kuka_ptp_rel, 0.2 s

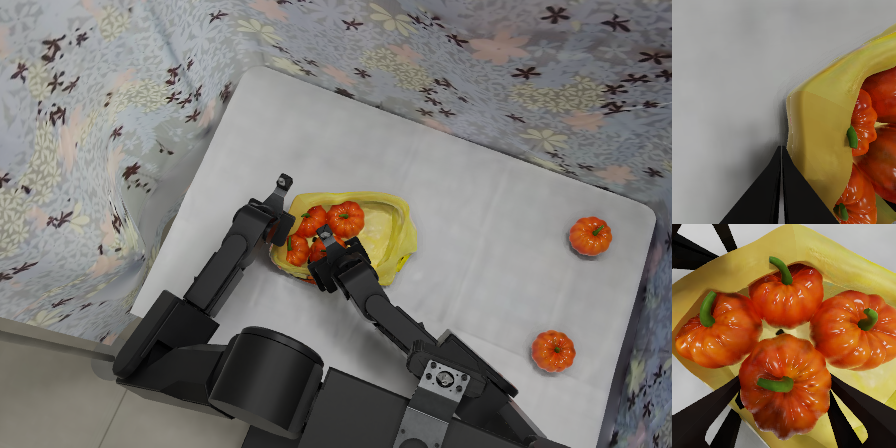R joints -19 -9 69 -80 -13 -16 59, 297 227 34, 35 47 -81, 81 -59 1, 75. L joints -11 -38 -2 105 37 5 -68, 325 362 49, 38 -4 -93, -11 -99 0, 1. Camera 11 110 1297, 27 10 -96, 36 -93 1

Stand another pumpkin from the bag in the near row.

R: PTP_REL {A1 -0.45, A2 0.11, A3 -0.25, A4 -2.36, A5 0.31, A6 -0.25, A7 2.44}
R: GRIP(64.8)
L: GRIP(0.0)
